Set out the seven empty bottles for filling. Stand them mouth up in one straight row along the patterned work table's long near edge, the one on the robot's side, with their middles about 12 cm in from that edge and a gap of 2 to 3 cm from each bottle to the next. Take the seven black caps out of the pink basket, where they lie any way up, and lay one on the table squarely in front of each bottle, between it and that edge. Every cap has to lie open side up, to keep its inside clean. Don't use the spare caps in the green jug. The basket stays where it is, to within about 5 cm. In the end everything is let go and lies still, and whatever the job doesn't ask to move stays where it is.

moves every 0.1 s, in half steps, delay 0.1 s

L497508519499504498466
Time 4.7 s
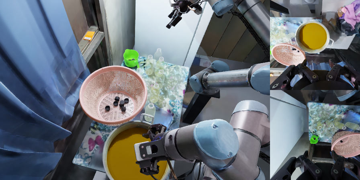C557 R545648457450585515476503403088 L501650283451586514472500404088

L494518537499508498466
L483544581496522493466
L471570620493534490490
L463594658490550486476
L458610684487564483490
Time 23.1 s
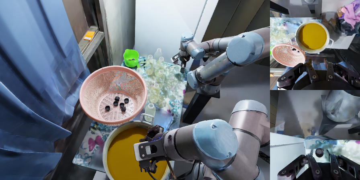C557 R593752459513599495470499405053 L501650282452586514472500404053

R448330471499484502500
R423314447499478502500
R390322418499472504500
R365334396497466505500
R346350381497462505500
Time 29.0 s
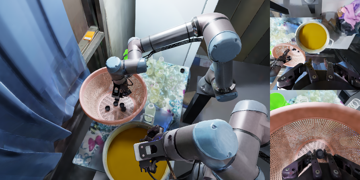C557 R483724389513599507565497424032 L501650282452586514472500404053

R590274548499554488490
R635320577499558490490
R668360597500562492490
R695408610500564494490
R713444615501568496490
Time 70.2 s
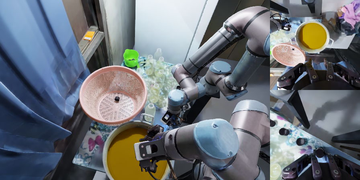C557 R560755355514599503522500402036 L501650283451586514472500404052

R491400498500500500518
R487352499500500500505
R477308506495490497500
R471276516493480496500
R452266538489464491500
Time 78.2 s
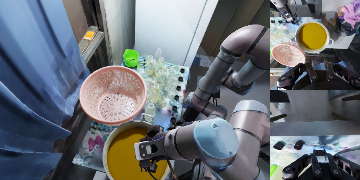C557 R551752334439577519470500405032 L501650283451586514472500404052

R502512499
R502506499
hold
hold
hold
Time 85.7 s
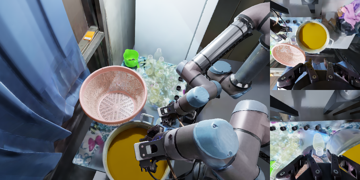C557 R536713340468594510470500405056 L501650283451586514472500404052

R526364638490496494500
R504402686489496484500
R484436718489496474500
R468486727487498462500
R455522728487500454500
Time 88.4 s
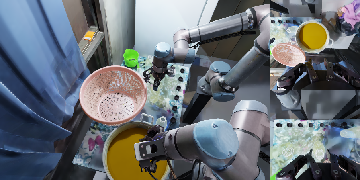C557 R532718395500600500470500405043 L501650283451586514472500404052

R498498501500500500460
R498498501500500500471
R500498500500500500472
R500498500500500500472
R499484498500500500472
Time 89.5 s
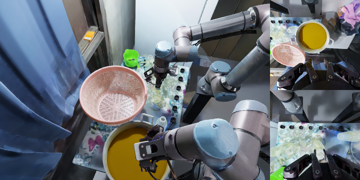C557 R536709387505600503475504403028 L501650283451586514472500404052

R551514326498508507490
R536544347494512510490
R526564370493514510490
R517562410494510508490
R509556443497506505490
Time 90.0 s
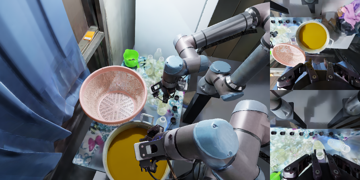C557 R542712366502600501472502404028 L501650283451586514472500404052

R504540470
R502526485
R500514492
R501506496
hold
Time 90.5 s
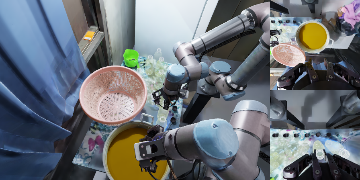C557 R543718360501600500470501405028 L501650283451586514472500404052

hold
hold
R498500499501500502528
R498502499501500502528
R498482501500500500528
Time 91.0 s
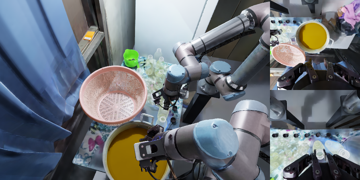C557 R543718360500600500470501405028 L501650283451586514472500404052

R498464501500500500528
R494416510499492498522
R488372518501482496508
R465356560502466493500
R442350599504452491500
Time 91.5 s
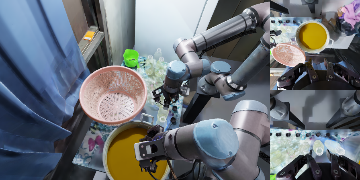C557 R542708361501600501474501403056 L501650283451586514472500404052

R423370642504436491500
R409390673504426491500
R405418695502416493500
R402442708500408494500
R399474713498406499500
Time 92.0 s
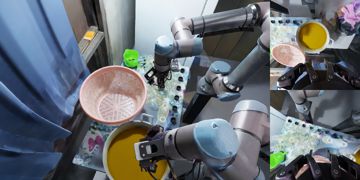C557 R529691385505600504511503401056 L501650283451586514472500404052

R398502715494404502500
R398538701493410504500
R396568687491416507500
R408586654491432507500
R419594628493444506500
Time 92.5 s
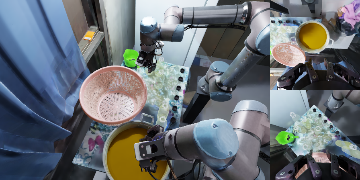C557 R514694414502600502555501416056 L501650283451586514472500404052

R440584591495462504500
R458572564497476503500
R473550539498488501500
R486532523498494501500
R493518512
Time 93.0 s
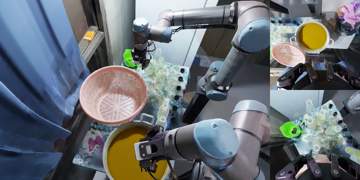C557 R506705426500600500567500426056 L501650283451586514472500404052

R496508507
R497504503
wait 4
R499526504
R498550509
R500572508
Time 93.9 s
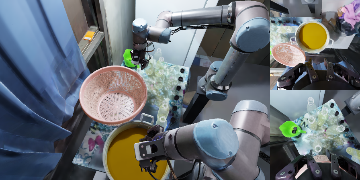C557 R505708427500600500567500426056 L501650283451586514472500404052

R502584506
R501568504
R502548501
R502526501500500500460
R502512501500500500460
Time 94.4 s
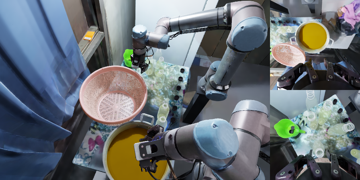C557 R505717427500600500568500426056 L501650283451586514472500404052

R502504501500500500460
R500502500
R500500500500500500460
R500500500500500500471
R500500500500500500471
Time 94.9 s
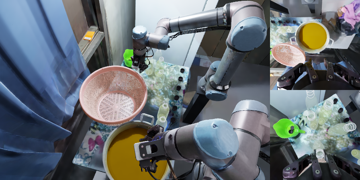C557 R505718427500600500568500426029 L501650283451586514472500404052

R500500500500500500471
R505486496500502500490
R509470493501504502490
R542460463500522508490
R573452434500542515490
R608456402499568517490
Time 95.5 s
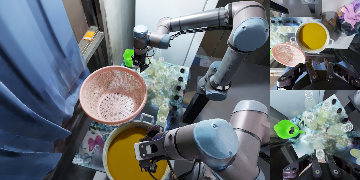C557 R508715425498600500564501423029 L501650283451586514472500404052

R631460381497588519490
R640452368498604515490
R640442361497614511490
R637450352496616501490
R638462345493614491490
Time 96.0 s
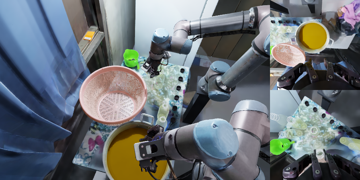C557 R527707406491600502519504402029 L501650283451586514472500404052

R634498347492600486490
R629530352491586482490
R606558381494560485490
R583578409495538489490
R554574441498522494490
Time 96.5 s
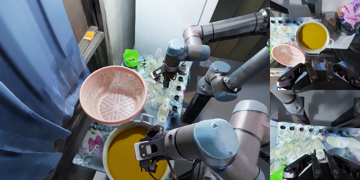C557 R545710385499600500474500403029 L501650283451586514472500404052

R532564464499510496490
R517544481
R510528491
R505516495
R503508497
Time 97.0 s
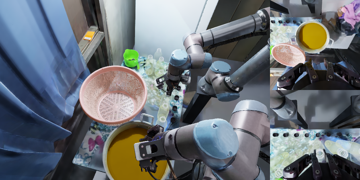C557 R549717381500600500470500405029 L501650283451586514472500404052

R501504498
hold
hold
hold
R502502499500500500527
R502502499500500500528
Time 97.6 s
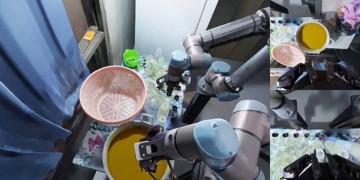C557 R549718381500600500470500405029 L501650283451586514472500404052

R500482500500500500527
R500460500500500500528
R491410519504492499522
R479366537507486496507
R473362597509480495500
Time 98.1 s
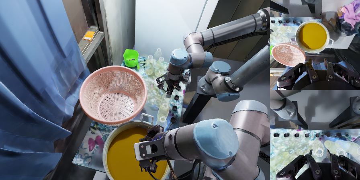C557 R549711382501600501472501404056 L501650283451586514472500404052

R470370647509480495500
R476418689505490496500
R481460717500500500500
R487508701497510503500
R490544679493516506500
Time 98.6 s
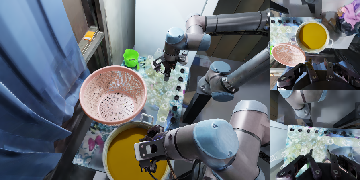C557 R544698406502600503477504403056 L501650283451586514472500404052

R493558631493516506500
R495560593495512504500
R497544557497508503500
R499528534
R499516517
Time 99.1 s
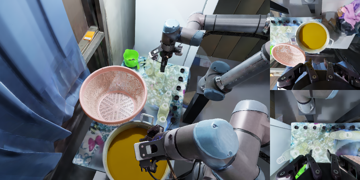C557 R543705422500600500470501404056 L501650283451586514472500404052

R500508508
R499504504
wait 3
R498526501
R498552499
R497570497
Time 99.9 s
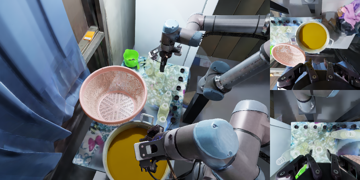C557 R543708423500600500470500405056 L501650283451586514472500404052

R497582497
R499566498
R499546498
R500526500500500500460
R500510500500500500460
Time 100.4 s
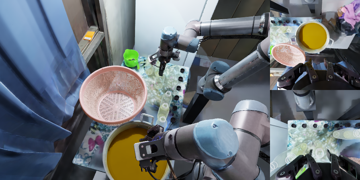C557 R543717423500600500470500405056 L501650283451586514472500404052

R500504500500500500460
hold
R500500500500500500460
R500500500500500500471
R502500499500500500473
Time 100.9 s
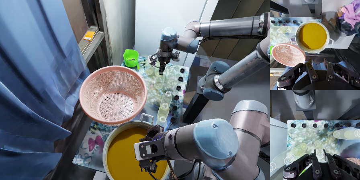C557 R543718423500600500470500405028 L501650283451586514472500404052

R502500499500500500473
R501484498500500500473
R503470497501500498490
R529450469509494493490
R550434442516490489490
R570454408509494495490
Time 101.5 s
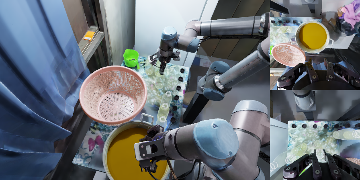C557 R544714421502600502471502404028 L501650283451586514472500404052

R581476382499502502490
R571508383493504506490
R559534392491506507490
R539544423493504504490
R522544450495504504490
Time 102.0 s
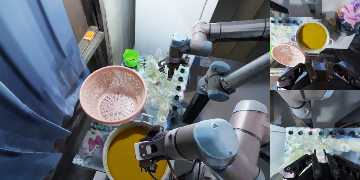C557 R554713405501600501471502404028 L501650283451586514472500404052

R511532474
R506520486
R502512493
R501506498
R501502498
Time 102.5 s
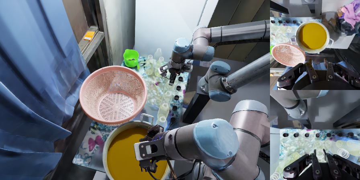C557 R556717402500600500470500405028 L501650283451586514472500404052

hold
hold
hold
R500500500500500500529
R500502500500500500529
R500482500500500500529
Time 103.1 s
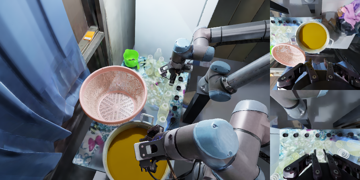C557 R556718402500600500470500405028 L501650283451586514472500404052

R500464500500500500529
R492416508507498496522
R484376517515496494507
R465370570522494490500
R450378618528492488500
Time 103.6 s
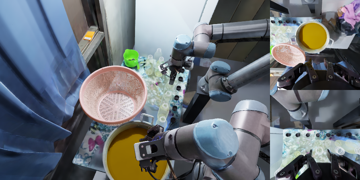C557 R555707403501600503471504404056 L501650283451586514472500404052

R449412668518494491500
R452444702509496495500
R464484713494502502500
R475516717483504507500
R483536692480506510500
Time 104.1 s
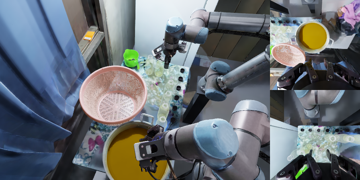C557 R547698430504600509472510404056 L501650283451586514472500404052

R489550669480506510500
R494552628486504508500
R497548592491502505500
R498534559
R499522534
